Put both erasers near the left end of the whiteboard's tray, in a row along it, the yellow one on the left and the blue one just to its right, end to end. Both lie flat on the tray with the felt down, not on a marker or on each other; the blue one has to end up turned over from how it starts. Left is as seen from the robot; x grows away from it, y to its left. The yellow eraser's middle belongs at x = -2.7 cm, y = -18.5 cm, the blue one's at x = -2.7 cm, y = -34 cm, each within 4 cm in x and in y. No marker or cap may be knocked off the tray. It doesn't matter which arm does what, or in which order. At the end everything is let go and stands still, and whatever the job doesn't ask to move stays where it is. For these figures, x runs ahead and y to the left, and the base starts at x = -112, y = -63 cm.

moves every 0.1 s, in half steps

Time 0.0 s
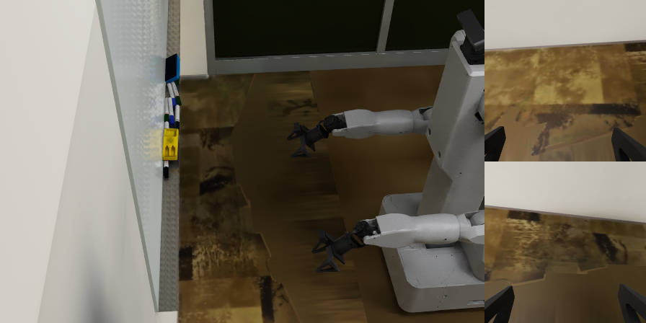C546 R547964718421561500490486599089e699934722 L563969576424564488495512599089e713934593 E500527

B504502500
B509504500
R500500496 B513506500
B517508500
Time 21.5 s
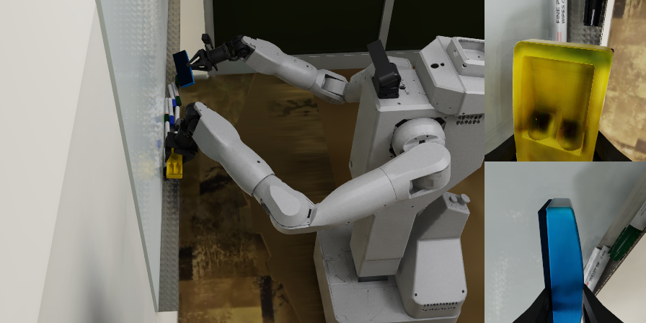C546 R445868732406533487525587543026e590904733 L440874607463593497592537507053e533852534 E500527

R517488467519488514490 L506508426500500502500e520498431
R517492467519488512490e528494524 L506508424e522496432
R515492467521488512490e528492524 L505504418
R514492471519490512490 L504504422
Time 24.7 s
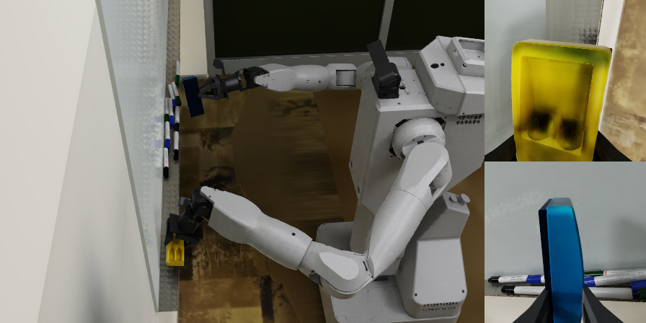C546 R456865687407505462466532588026e602898744 L446880528457590497590543507053e565855483 E500527

R500494502 L502506500
R500492502 L500506500
R500494502 L500504498
hold
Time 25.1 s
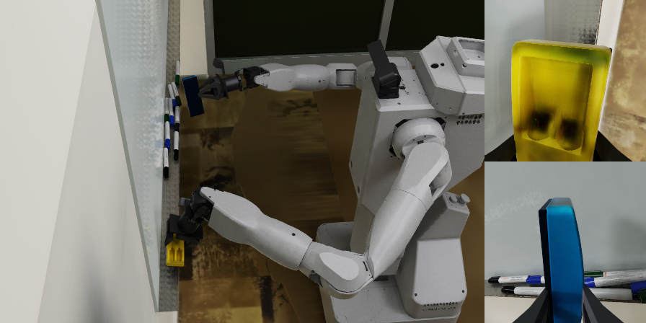C546 R456864687407505462466532588026e602898744 L446880528457590497590543506053e565855483 E500527

hold
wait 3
R504502480507498507490 L494518501
R507502462515494511490 L490532503498498498500
R509502439523490516490 L490546505
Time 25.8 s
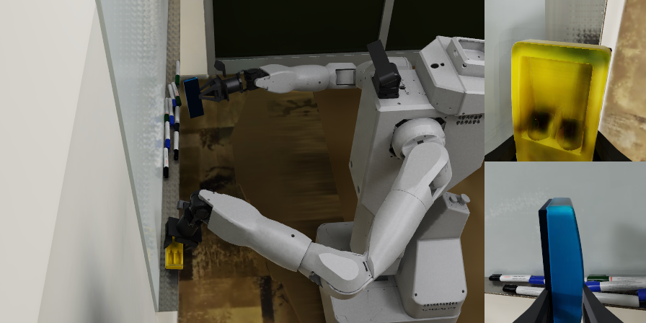C546 R457864683408502460462523590026e602897745 L445883526457590497590543508052e565856484 E500527

R510502431527490518490 L489548509500500494500
R506498452517494513490 L493538511
R506496452517496513490 L495532510
R505500444525496516490 L496528506498500498500
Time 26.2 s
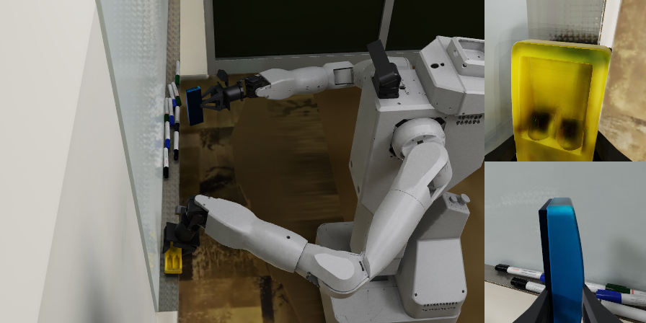C546 R458865671410499456456505590026e599896745 L444890527459591497591541508052e564859486 E500527

R504500448519496514490 L498524504
R504496446519496514490e479510484 L500516504
R503496442525498518490 L500516504500500498500
R502496448517496513490 L498512504
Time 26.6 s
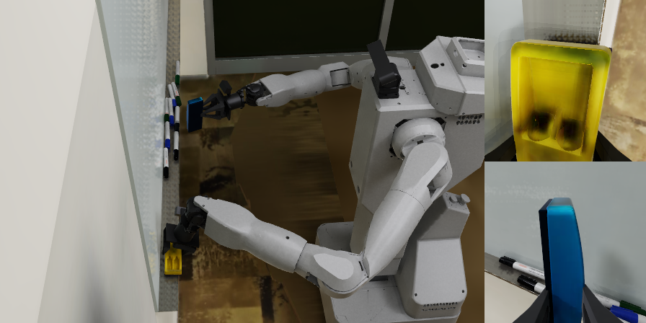C546 R459865660412498453454485587026e594896743 L444891527460592497591540508052e564859486 E500527

R505502442517496511490 L498512502500500498514
R499500440523500516490 L498512502498500500512
R498496448519500514490 L500512500498500500508
R501496444519500514490 L504508504
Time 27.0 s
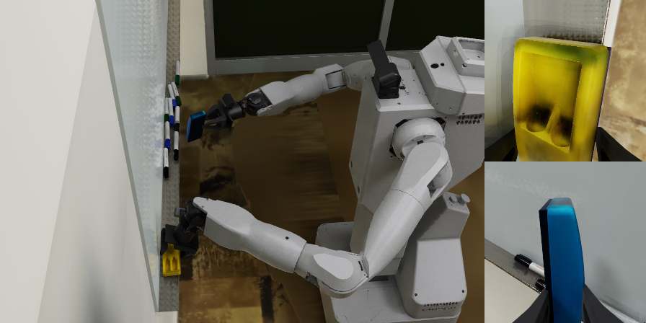C546 R460866648413497450454469583026e589897741 L443891527460592497591540508063e564859486 E500527

R499500440525502516490 L504506502500500502500
R500498448519500512490 L502504502
R499496444519502512490 L508490503499500510500
R497498440527506514490e463516463 L510476501498500518500
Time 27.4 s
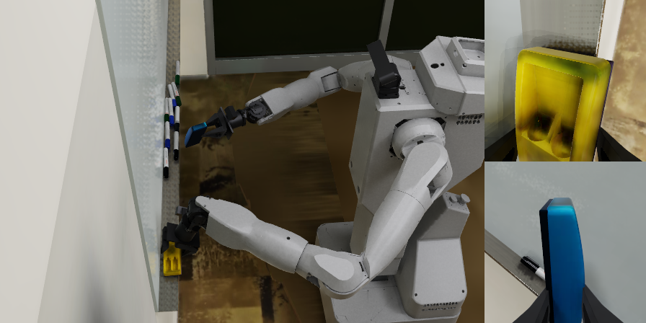C546 R460867637413497451459451576026e583898737 L444891529456590497589544507063e565860485 E500527

R496498450519504512490e469514467 L510478499499500516500
R499498442517502511490 L509476493496498520490
R497506436527506512490 L509472493496498526490
R494502453521506510490 L512482497498500520494
